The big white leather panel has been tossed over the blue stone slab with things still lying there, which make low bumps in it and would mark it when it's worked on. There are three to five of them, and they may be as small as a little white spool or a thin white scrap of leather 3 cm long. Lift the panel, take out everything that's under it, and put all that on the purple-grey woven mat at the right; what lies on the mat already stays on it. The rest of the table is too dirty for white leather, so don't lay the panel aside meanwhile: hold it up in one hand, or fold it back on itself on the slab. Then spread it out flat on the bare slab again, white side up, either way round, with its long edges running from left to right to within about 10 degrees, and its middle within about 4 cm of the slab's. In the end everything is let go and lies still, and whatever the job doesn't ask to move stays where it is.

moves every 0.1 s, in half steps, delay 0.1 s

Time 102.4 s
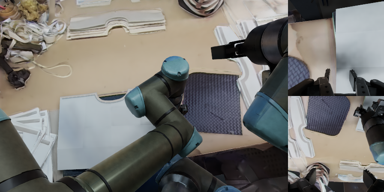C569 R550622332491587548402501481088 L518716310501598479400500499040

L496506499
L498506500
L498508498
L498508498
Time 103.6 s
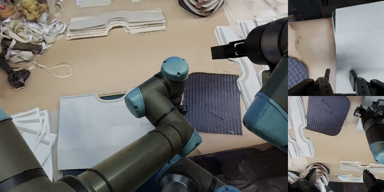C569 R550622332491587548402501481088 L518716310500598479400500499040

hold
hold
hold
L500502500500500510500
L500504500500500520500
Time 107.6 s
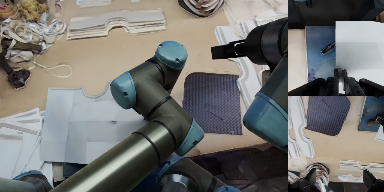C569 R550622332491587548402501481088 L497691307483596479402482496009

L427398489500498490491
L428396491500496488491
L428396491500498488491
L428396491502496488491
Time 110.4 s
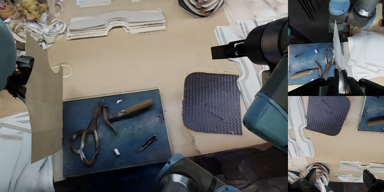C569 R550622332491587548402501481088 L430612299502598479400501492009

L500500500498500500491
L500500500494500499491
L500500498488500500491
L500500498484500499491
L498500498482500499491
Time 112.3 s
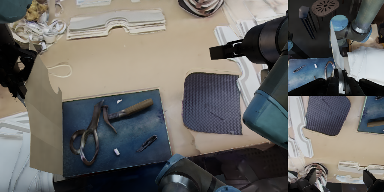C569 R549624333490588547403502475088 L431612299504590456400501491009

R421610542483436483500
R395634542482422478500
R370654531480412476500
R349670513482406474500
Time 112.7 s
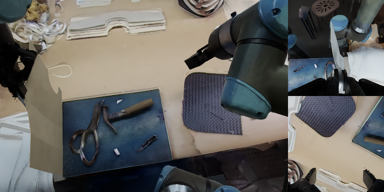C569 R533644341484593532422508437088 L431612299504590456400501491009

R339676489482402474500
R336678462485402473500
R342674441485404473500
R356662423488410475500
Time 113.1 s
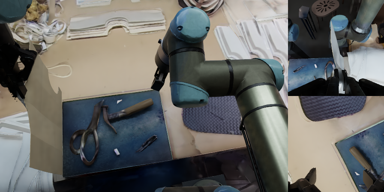C569 R504676338487598512475508404088 L431612299504590456400501491009

R377644414490418478500
R406618416491432482500
R433590431493448484500
R462556454496468491500
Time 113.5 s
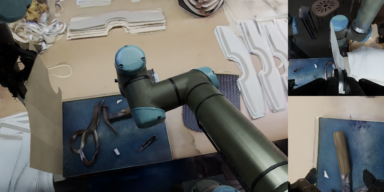C569 R483701323497600501524502403088 L431612299504590456400501491009

R484526479499484496500
R497506495
R500502500
hold
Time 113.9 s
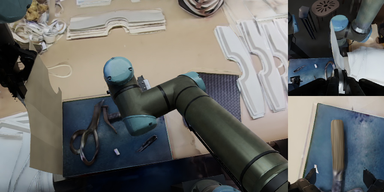C569 R480706319500600500534500406088 L431612299504590456400501491009

hold
R500512500500502500471
R500524500500502500471
R500534500500504500472
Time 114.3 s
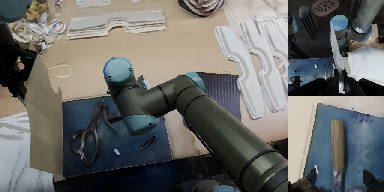C569 R480706319500600500534500406086 L431612299504590456400501491009

R500534500500504500490
R500534500
R500532500
R500532500500502500500
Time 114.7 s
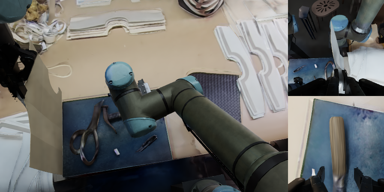C569 R480713320500600500532500405059 L431612299504590456400501491009

R500528500
R500520498
R500508498
hold
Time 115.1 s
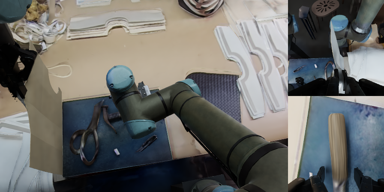C569 R480717320500600500531500405059 L431612299504590456400501491009

R500500500500502500460
R500500500500502500460
R500500500500500500460
R500500500500500500461
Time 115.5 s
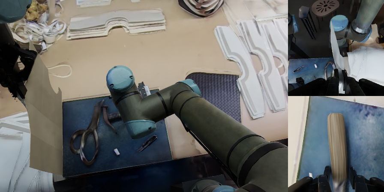C569 R480717319500600500531500405036 L431612299504590456400501491009

R500500500500500500468
R500500500500500500468
R500500500500500500468
hold
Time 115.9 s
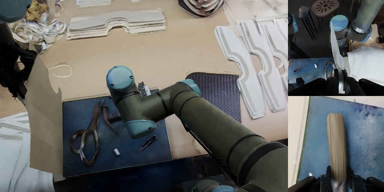C569 R480717319500600500531500405032 L431612299504590456400501491009

hold
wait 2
R500460500
R500420500
R500428502
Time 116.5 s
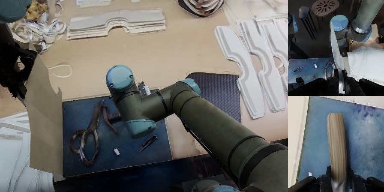C569 R480714319500600500531500405032 L431612299504590456400501491009

R500468502
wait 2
R509500506500504500490
R536502517500512500490
R575506532500526500490
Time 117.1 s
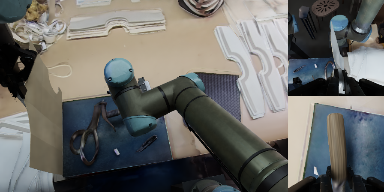C569 R481708320500600500529500404032 L431612299504590456400501491009

R616508546500538500490
R648510547500550500490
R673512542500556500490
R688514528500562500490
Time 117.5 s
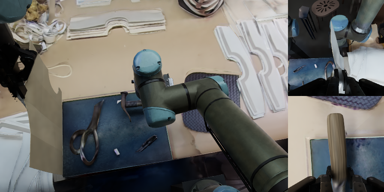C569 R498709326500600500510500400032 L431612299504590456400501491009

R693518513500566500490
R690518494502568500490
R679520478502566500490
R661518464502562500490
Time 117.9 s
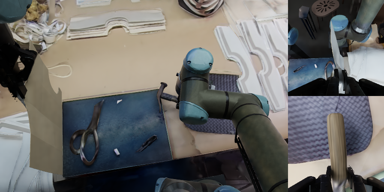C569 R536713329500600500465500406032 L431612299504590456400501491009

R636518458500556500490
R610514457500548500490
R581510466500536500490
R549506476500522500490
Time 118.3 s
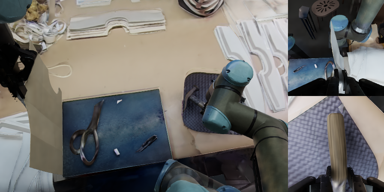C569 R560716321499600500436499424032 L431612299504590456400501491009

R522502490500510498490
R507500497
hold
hold
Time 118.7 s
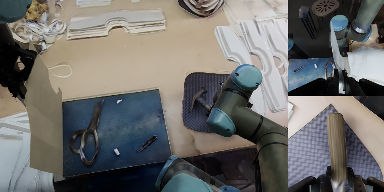C569 R565717319500600500430500428032 L431612299504590456400501491009

hold
R500512502
R502524502
R502534502
R502526500
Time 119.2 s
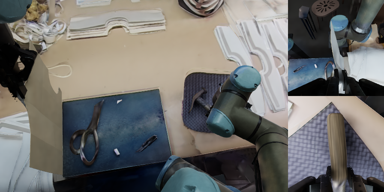C569 R565719320500600500430500428032 L431612299504590456400501491009

R502514500
R500504500
R500500500500500502518
R500500500500500502518
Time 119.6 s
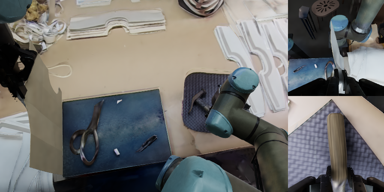C569 R565722320500600500430500428032 L431612299504590456400501491009

R500500500500500500518
R502500500500500500511
hold
hold
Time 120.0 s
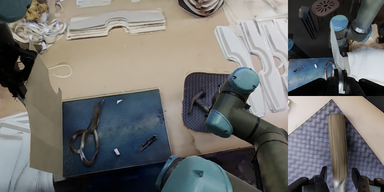C569 R565722320500600500430500428050 L431612299504590456400501491009

hold
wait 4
R500474500
R500450500
R502428502500500498477
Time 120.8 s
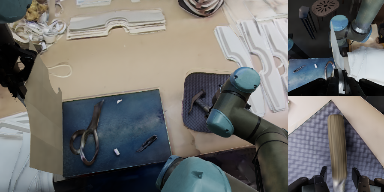C569 R565721319499600499430499428050 L431612299504590456400501491009

R500430502500500498477
R500454502500500498478
R500480500502500500495
hold
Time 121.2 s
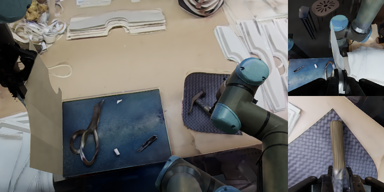C569 R565709320500600500430500428027 L431612299504590456400501491009

hold
hold
R493500505500496500500
R476498518500484500500
R448496539500468500500
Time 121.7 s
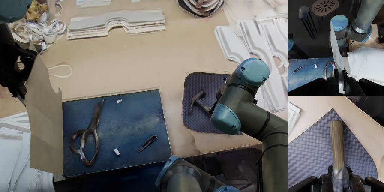C569 R564709320500600500431500427027 L431612299504590456400501491009

R417496556500452500500
R384498568500440500500
R355500569500430500500
R327504566500422500500
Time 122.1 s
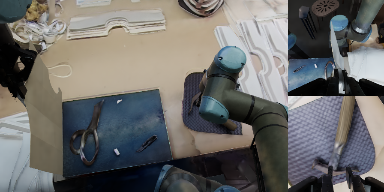C569 R548708330500600500457500410027 L431612299504590456400501491009

R303510551500416500500
R286516534500416500500
R280520513500418500500
R284524491500424500500
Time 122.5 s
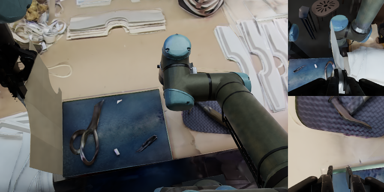C569 R513710339500600500507500400027 L431612299504590456400501491009

R301526474500430500500
R330524465500442500500
R370520466500456500500
R419512475500472500500
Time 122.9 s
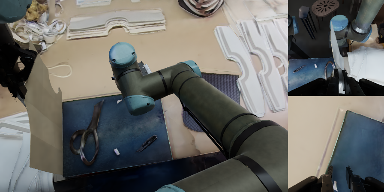C569 R478715334500600500547500412027 L431612299504590456400501491009

R464506487500488500500
R491502496
hold
hold
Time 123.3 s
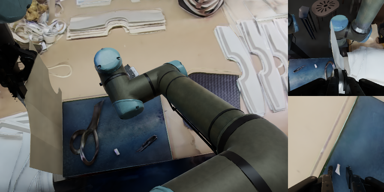C569 R471716332500600500554500416027 L431612299504590456400501491009

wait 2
R498502500500500500495
R498504500500500500495
R498506500500502500495
R500506502
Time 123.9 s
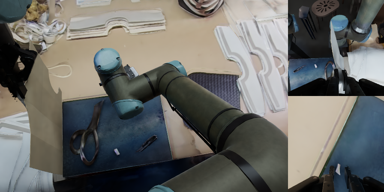C569 R471716332500600500554500416023 L431612299504590456400501491009

R500506500
hold
R500504500
R500504502
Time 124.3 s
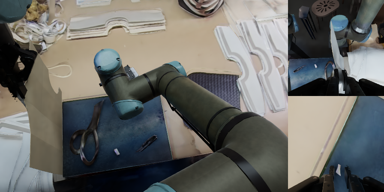C569 R471717332500600500554500416023 L431612299504590456400501491009

R498506502500502500500
R498506500
R498504500
R500504500
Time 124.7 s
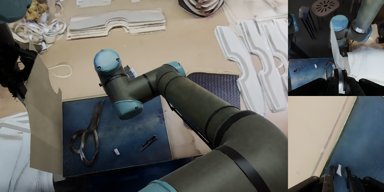C569 R470718332500600500553500415023 L431612299504590456400501491009

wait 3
R500502500
hold
hold
R500502500
hold
hold
R500502500
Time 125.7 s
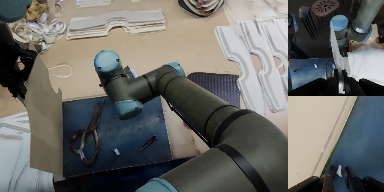C569 R470719332500600500553500415023 L431612299504590456400501491009

hold
R500504500
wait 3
R500502500
hold
hold
R500502500
hold
hold
R500502500
hold
R500504500
hold
hold
